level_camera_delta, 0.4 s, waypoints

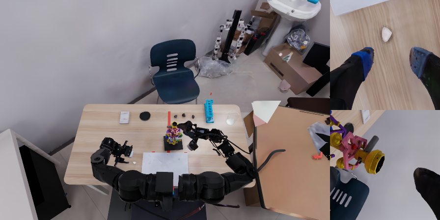R 71 953 468, -83 39 39, -44 -90 -3, 80. L -243 1179 375, 47 87 -16, -31 -1 -95, 40. Camera 1249, -1 85 53, 100 2 0

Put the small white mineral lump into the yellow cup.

R500500500500500500501 L516547500500500501501
